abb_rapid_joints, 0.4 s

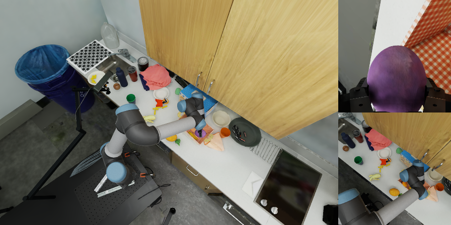R joints -201 -58 82 -98 -133 -131, 573 -261 177, -44 -56 -70, 72 24 -65, 47. Camera 123 -327 1272, 35 29 -89, 64 -77 0
MoveAbsJ [-201.2,-57.8,82.0,-97.9,-133.4,-131.4], vmax, fine, tool0;
g_MoveTo 46.5;

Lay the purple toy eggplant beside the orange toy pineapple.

MoveAbsJ [-213.4,-71.2,102.5,-116.1,-111.4,-155.5], vmax, fine, tool0;
g_MoveTo 6.4;
